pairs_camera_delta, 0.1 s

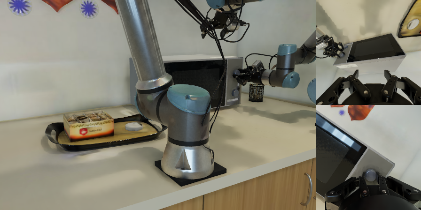R 421 -166 1460, -54 -19 82, 69 -66 30, 40. L 236 -298 1208, -23 46 86, -95 7 -30, 87. Camera 372, 0 -97 -23

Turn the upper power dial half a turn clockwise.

R: position x=+0 y=+0 z=+1 rotation rx=-7.4 ry=-2.8 rz=+11.7 grip=+16 | L: position x=+0 y=+0 z=+0 rotation rx=-0.1 ry=+0.0 rz=+0.1 grip=+1
